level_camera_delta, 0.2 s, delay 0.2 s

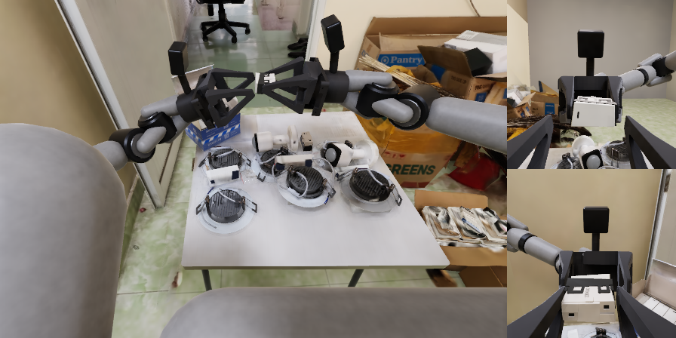R 27 216 419, -100 -7 -2, -2 0 100, 42. L -10 223 423, 93 -36 -1, -2 0 -100, 60. Base. Camera 439, 0 72 69, 100 0 0

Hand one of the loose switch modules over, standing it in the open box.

R500500500500500500458 L508498499499501500501 B500500500
